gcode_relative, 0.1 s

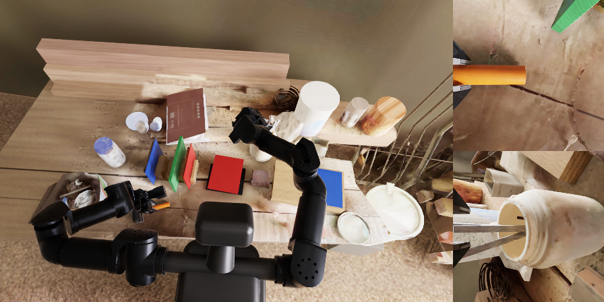R 643 -168 270, 40 -59 -70, 83 55 1, 32. L 280 357 19, 8 -21 -97, -93 -36 0, 22. Camera -81 -14 1292, 49 2 -87, 7 -100 1

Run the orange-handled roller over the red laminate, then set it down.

T1 G91 G1 X-5.4 Y7.1 Z7.9 A0.0 B0.0 C0.0 S32.2
T2 G91 G1 X-1.9 Y-1.6 Z10.1 A0.1 B0.4 C0.1 S0.0
